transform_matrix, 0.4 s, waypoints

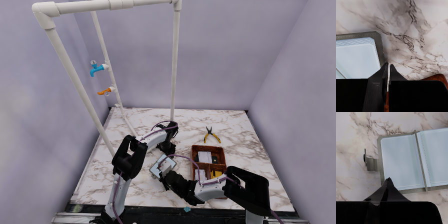R 213 101 22, 61 63 -48, 72 -70 0, 0. L 341 48 20, 9 -7 -99, 77 -63 11, 0. Camera -85 68 834, 71 0 -71, 2 -100 1
right matrix: 0.334 0.716 0.613 0.213 0.342 -0.698 0.629 0.101 0.878 0.000 -0.478 0.022; gripper: 0.000
left matrix: 0.635 0.768 0.085 0.341 0.772 -0.632 -0.067 0.048 0.002 0.108 -0.994 0.020; gripper: 0.000

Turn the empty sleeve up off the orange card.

right matrix: 0.363 0.723 0.588 0.207 0.414 -0.691 0.593 0.088 0.835 0.028 -0.550 0.000
left matrix: 0.642 0.767 0.023 0.320 0.767 -0.640 -0.047 0.058 -0.021 0.048 -0.999 0.019
